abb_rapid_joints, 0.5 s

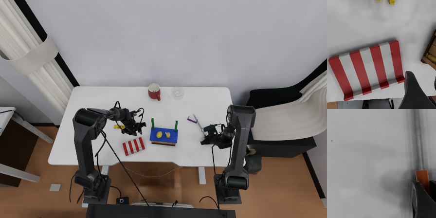R joints -7 138 -32 -21 -43 -9, 310 -285 14, 47 19 -86, 38 -93 0, 11. L joints -18 118 -56 -26 29 -9, 300 143 107, -1 -26 -96, 22 -94 26, 25. Camera -135 -16 1090, 52 1 -85, 1 -100 -1
T_ROB_R: MoveAbsJ [-7.2,138.4,-31.5,-20.5,-43.1,-8.5], vmax, fine, tool0;
T_ROB_R: g_MoveTo 11.4;
T_ROB_L: MoveAbsJ [-17.5,118.3,-55.9,-26.1,29.4,-9.5], vmax, fine, tool0;
T_ROB_L: g_MoveTo 25.3;

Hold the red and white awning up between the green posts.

T_ROB_R: g_MoveTo 0.0;
T_ROB_L: MoveAbsJ [-23.5,114.3,-46.9,-10.6,16.7,-5.3], vmax, fine, tool0;
T_ROB_L: g_MoveTo 24.5;
